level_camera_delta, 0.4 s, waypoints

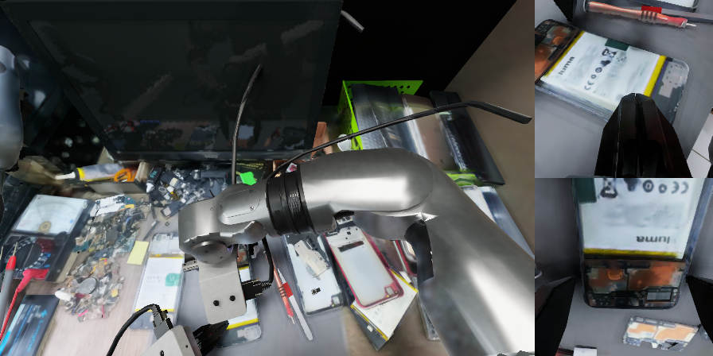R -68 406 75, 2 100 -1, -97 1 -25, 77. L -70 409 -25, 69 52 50, 58 0 -82, 0. Camera 426, 0 86 51, 100 0 0

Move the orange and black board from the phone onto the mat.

R497501505501503501501 L500500500
